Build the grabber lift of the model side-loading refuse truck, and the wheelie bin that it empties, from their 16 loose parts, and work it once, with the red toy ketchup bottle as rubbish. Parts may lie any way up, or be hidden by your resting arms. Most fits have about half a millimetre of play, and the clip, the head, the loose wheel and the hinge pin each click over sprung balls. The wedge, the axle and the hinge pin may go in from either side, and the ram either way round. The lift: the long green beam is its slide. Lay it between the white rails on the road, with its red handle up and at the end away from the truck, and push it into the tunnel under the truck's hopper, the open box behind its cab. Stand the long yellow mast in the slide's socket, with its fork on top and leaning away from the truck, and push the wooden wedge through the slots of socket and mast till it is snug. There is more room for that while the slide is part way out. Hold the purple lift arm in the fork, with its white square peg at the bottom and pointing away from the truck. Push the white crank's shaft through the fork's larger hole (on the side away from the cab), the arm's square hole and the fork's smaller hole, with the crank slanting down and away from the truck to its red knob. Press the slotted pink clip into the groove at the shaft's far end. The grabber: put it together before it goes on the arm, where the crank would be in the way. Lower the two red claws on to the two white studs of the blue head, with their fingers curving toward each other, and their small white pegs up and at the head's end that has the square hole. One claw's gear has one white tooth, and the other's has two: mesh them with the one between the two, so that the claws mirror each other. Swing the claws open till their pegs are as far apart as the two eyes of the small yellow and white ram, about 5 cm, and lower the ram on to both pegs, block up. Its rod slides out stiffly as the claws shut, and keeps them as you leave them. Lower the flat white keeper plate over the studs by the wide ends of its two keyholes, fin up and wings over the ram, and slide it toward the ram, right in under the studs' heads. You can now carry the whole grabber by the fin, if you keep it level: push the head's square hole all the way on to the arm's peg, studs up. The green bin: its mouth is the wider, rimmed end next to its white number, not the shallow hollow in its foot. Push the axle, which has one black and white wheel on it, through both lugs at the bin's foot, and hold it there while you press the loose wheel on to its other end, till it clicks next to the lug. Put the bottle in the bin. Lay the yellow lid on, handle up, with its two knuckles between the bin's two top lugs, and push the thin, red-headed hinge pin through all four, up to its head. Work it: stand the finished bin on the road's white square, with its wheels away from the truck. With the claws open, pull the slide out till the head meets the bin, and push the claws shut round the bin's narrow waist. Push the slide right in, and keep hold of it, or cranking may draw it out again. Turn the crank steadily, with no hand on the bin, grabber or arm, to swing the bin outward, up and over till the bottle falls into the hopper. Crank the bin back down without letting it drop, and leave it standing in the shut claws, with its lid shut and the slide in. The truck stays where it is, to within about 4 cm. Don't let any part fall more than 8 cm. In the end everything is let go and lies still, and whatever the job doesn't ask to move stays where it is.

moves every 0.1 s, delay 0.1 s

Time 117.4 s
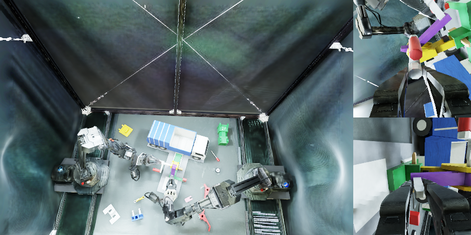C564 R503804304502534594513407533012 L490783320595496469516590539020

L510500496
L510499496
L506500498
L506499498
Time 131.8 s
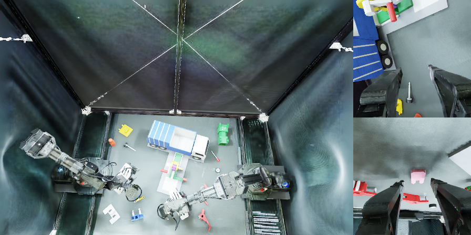C564 R527815274547586520459501591037 L459778305556576533460560430040

R503508504
R503508504
R503506503
R502503502
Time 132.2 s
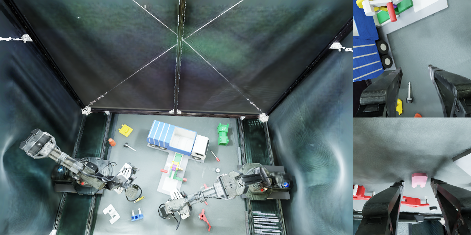C564 R528817274547586520459501591037 L459778305556576533460560430040

R501503502
R501503502
R501503502
R501503502
R501503502
R502503502
R501503502
R501502501
R501502501
R501502501
R501502501
R501502501
R501502501
R501502501
R501502501
R501502501
R501502501
R501502501500500500494
R501502501500500500494
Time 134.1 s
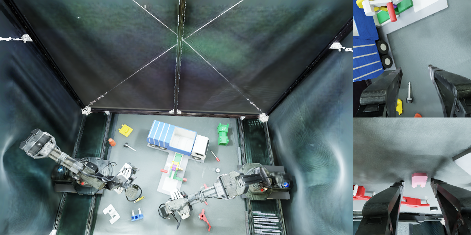C564 R528817274546586520459500591035 L459778305556576533460560430040

R501502501500500500487
R501502499500500499487
R502502498499500499487
R502502496499499499488
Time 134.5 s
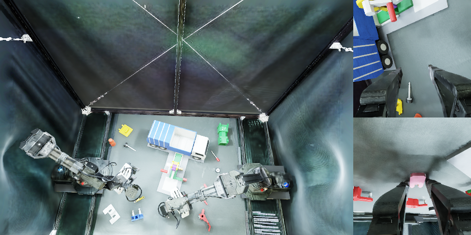C564 R527817276546586520460500592020 L459778305556576533460560430040

R502502496499499499489
R502502496499499499494
R502502495499499499494
R502502496499499499494
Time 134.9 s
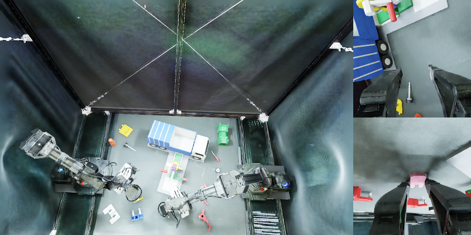C564 R527817276546586520460500592020 L459778305556576533460560430040

R502502496500499499504
R502502497
R501502497
R501502497
R502502498
R501502498
R501502498
R501502498
R501502498
R501502498
R501502498
R502502498
R501494498
R500487499
R499480500500500501500
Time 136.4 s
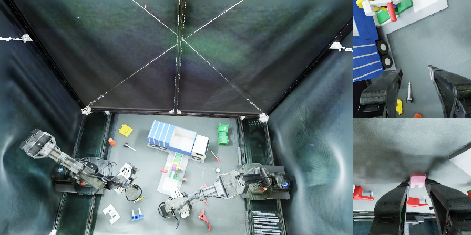C564 R529816274548586520460501592020 L459778305556576533460560430040

R496475502
R493477503500501503500
R492480503500501504500
R490484503499501505500
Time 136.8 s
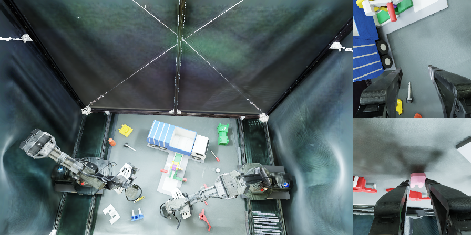C564 R530814274550584520460502592020 L459778305556576533460560430040

R490484502499501505500
R490485503499500505500
R490485503500500505500
R492488503500500504500
